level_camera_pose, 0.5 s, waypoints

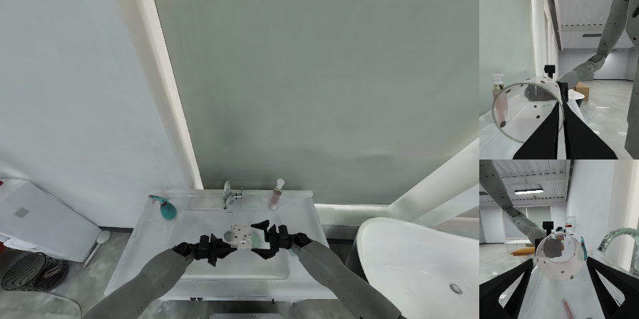R 63 684 236, -96 -27 1, 1 1 100, 89. L -14 679 195, 96 -27 0, 0 -1 -100, 6. Base. Camera 1039, 1 71 71, 100 -1 0
R516671309404473501501501600089 L496670299596473500500499400006 B500500500

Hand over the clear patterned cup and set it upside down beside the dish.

R512670309404473501501501600090 L496670299596473500500499400000
